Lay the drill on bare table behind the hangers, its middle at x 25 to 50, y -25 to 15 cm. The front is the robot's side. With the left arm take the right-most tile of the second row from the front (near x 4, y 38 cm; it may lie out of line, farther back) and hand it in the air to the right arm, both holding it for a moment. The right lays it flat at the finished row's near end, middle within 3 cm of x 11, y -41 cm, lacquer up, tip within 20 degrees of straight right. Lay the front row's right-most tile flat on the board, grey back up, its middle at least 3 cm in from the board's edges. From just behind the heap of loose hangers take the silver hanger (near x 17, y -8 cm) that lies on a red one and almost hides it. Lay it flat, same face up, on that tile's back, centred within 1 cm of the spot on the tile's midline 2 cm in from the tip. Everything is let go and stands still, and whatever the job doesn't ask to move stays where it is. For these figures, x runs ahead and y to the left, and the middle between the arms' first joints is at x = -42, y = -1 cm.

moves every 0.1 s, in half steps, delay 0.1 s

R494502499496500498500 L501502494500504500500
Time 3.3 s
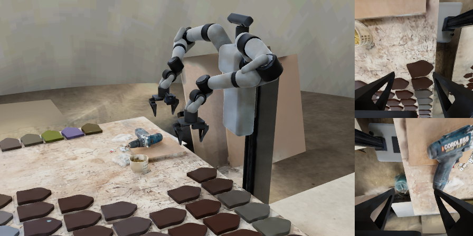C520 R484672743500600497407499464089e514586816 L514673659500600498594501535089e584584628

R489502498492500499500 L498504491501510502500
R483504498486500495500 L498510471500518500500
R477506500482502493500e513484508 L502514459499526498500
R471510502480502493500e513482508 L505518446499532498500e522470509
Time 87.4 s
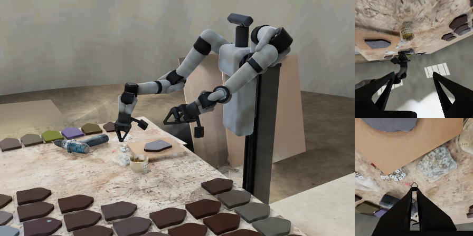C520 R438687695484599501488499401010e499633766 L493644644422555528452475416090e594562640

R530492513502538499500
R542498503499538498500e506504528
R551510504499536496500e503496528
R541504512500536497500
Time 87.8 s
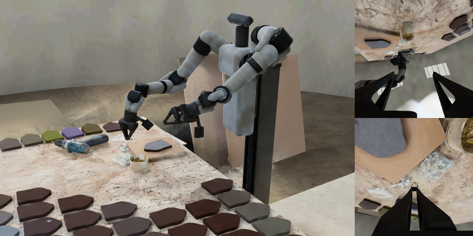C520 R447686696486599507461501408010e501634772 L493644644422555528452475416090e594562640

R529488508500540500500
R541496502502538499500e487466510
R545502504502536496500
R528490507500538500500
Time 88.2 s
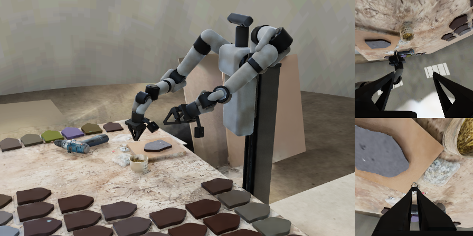C520 R454685696489599510440501420010e500631774 L493644644422555528452475416090e594562640

R528484501500538503500
R541498502500532500500
R538506501500526500500
R526504501500516500500
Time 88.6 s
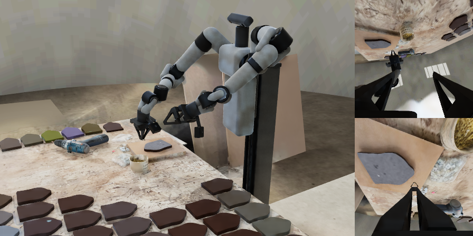C520 R461684697490599513421500439010e498624773 L493644644422555528452475416090e594562640

R521510502500508497500
R517512500e492474493
R519516498499504498500e491470492
R506510501
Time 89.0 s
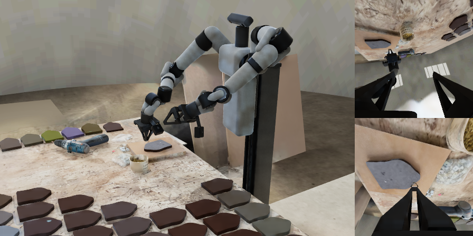C520 R465687698493599514419502441010e497622773 L493644644422555528452475416090e594562640

R499504498
R503506498
R503510498e493476490
R504514499e492470486
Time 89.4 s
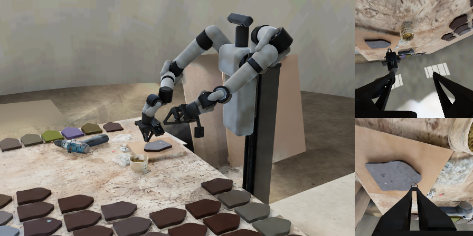C520 R466688698492599513419501442010e497620772 L493644644422555528452475416090e594562640

R497510500
R494500495
hold
Re498488494
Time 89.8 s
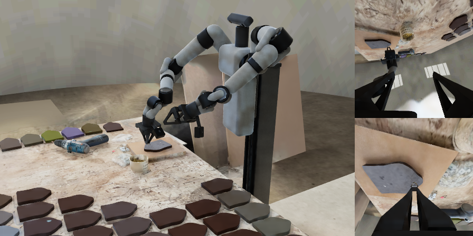C520 R466690698492599514419501442010e496617771 L493644644422555528452475416090e594562640

Re498488494
hold
hold
hold
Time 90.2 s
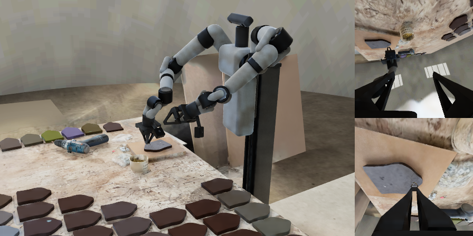C520 R466690698492599513418501442010e495616771 L493644644422555528452475416090e594562640

hold
R506506505
R510510510
R515518514
R514522515e501492504
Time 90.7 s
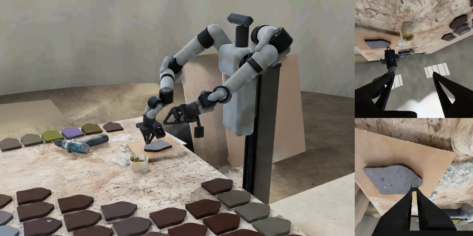C520 R466690698491599513418500442010e496616771 L493644644422555528452475416090e594562640

R511524514e498490501
R506518511
R490500503500502503518
R494498502500502500518
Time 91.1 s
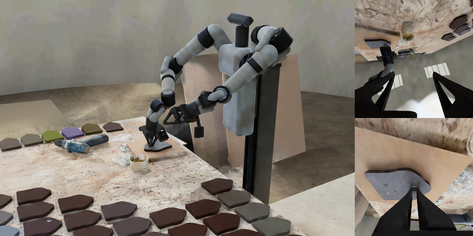C520 R469695700492599513419501442015e496615771 L493644644422555528452475416090e594562640

R494498502500502500512
R494498502
R497500502
R497498502
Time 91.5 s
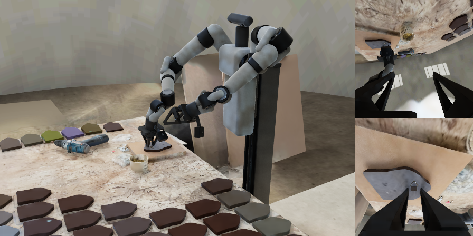C520 R469695700492599513418501442026e496615771 L493644644422555528452475416090e594562640

hold
R498494501
R500490500
R500484500494500495500
R500482500486500491500
R500490503478500484500
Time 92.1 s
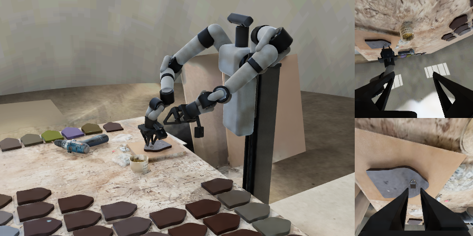C520 R467690699494599508418500443026e496615774 L493644644422555528452475416090e594562640

R508506507473500478500e509516556
R510514510471500474500e513522558
R507510510469500476500
R508508507468500477500
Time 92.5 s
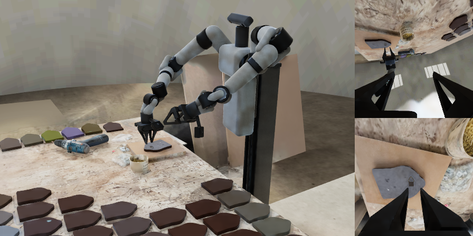C520 R467689698509599487418500443026e497618784 L493644644422555528452475416090e594562640

R510512507469500476500
R510514507471500474500
R509510506469500476500
R509510506469500476500
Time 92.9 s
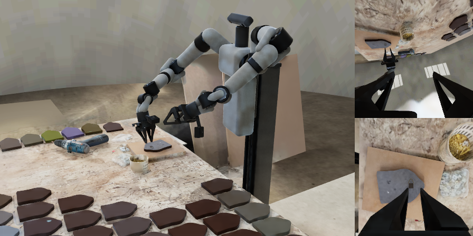C520 R468689698523592467418500442026e500622791 L493644644422555528452475416090e594562640

R510512507469502476500
R509514506469500476500
R510514503469500476500
R511514504468500474500
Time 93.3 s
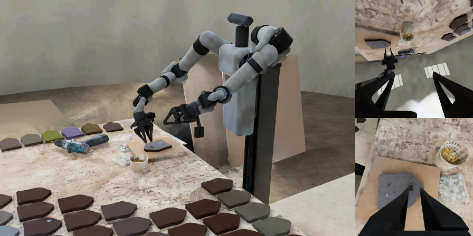C520 R467688698535577447418499443026e504628795 L493644644422555528452475416090e594562640

R516512501468498474500
R513512500468498474500
R515508494468498474500
R514506495469498476500
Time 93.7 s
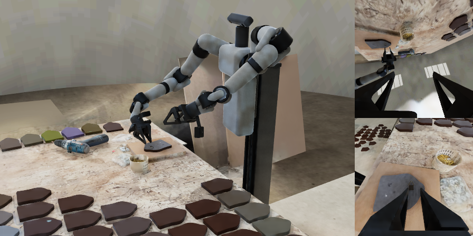C520 R467690699546557432417500444026e508635794 L493644644422555528452475416090e594562640

R514506495468498477500
R514506495476498481500
R514508495485498486500
R511502494491498494500
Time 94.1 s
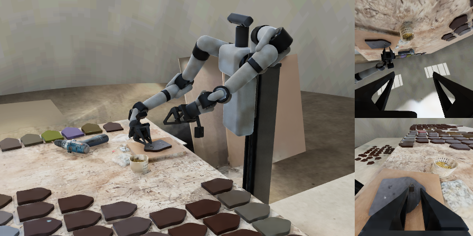C520 R468691699553536423417502444026e510642790 L493644644422555528452475416090e594562640

R506498495
R507502500e497496500
R509502498e496494501
R509504498
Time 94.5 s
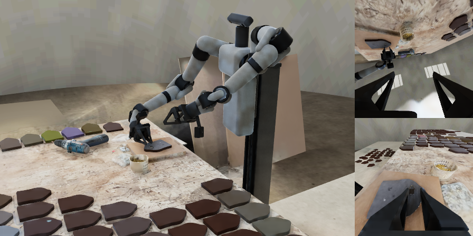C520 R469691698554533423418501443026e510643789 L493644644422555528452475416090e594562640

hold
hold
hold
hold
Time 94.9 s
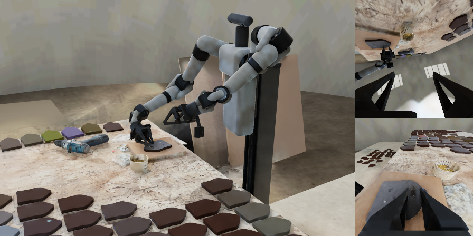C520 R470690698554533423418501443026e510642789 L493644644422555528452475416090e594562640

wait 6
R503504500
R507506500
R509508498
R509512498
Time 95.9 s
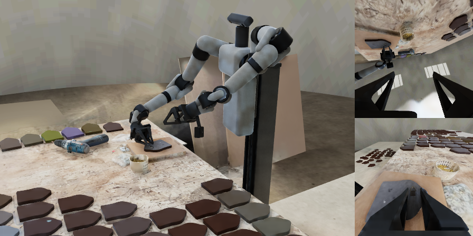C520 R470691698554534423418501443026e510642789 L493644644422555528452475416090e594562640

R507512500
R507514500
R507516500e496496495
R504512499e495494496
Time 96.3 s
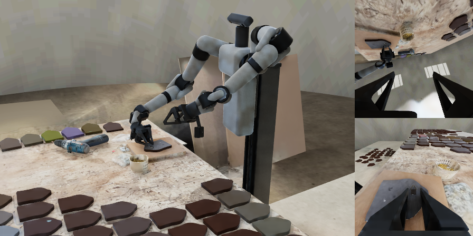C520 R470692698553534423418500443026e510642789 L493644644422555528452475416090e594562640

R504506499
R502504499
R502504499
R503504500
R503506500
R503504500
R503504500
R502504499
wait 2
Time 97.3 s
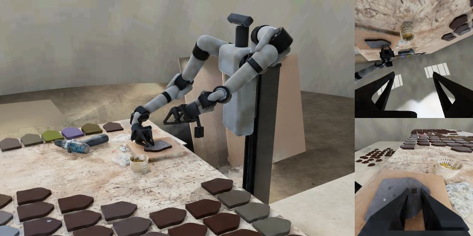C520 R470693698554534423418500443027e509642789 L493644644422555528452475416090e594562640

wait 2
R503502498
R505502496
R505502496500500500495
R505502496500500500495
R506502498500500500492
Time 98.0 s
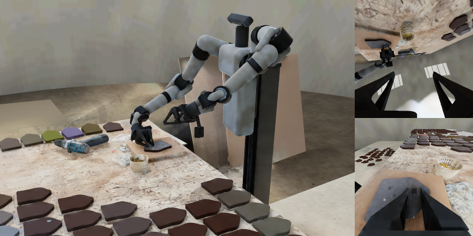C520 R470693698554534423418500443025e509641788 L493644644422555528452475416090e594562640

R504502499500500500492
R504502499500500500492
R503502500499500498493
R503502500499500498494
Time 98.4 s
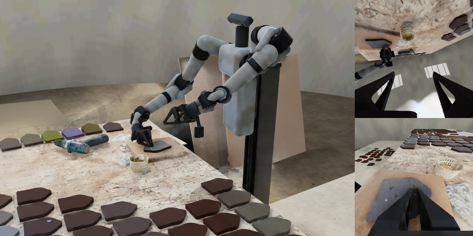C520 R471693697554534423418500443012e509642788 L493644644422555528452475416090e594562640

R501502502502500499495
hold
hold
hold
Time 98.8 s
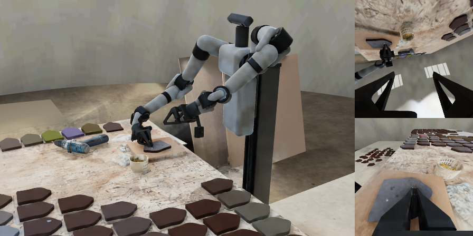C520 R471693697554534423418500443009e510642788 L493644644422555528452475416090e594562640

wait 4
R500496500
R500494500
R502486499501498502500
R498480501504498505500
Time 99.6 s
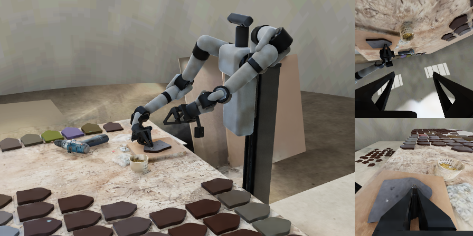C520 R471693697554534423418501443009e509641789 L493644644422555528452475416090e594562640

R491478502515498514500
R484476502523496520500
R478476504528494527500
R477478502528494527500
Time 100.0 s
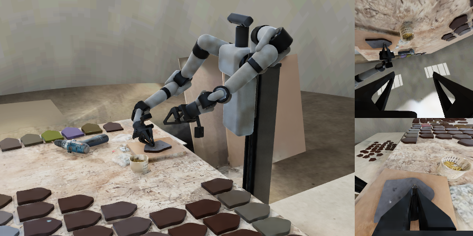C520 R472692697553548430419503441009e508637792 L493644644422555528452475416090e594562640

R478478501529494528500
R478474501529494528500
R478474501528494527500
R477476500526494525500
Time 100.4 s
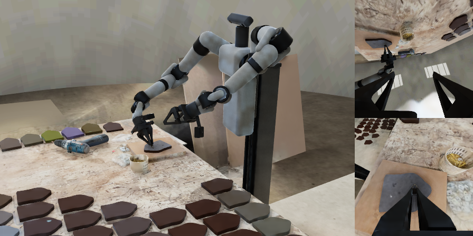C520 R470691698545572447422503437009e503628793 L493644644422555528452475416090e594562640

R483478498517496520500
R488478494511496514500
R491484494504498509500
R492486496
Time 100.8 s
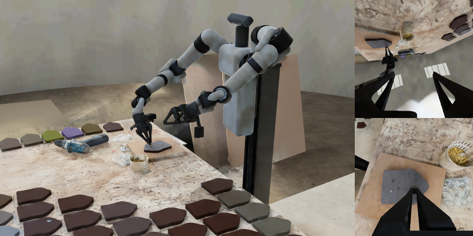C520 R469690698539581456423502436009e501623792 L493644644422555528452475416090e594562640

R494486495
R494486495
R494486495
R494486495
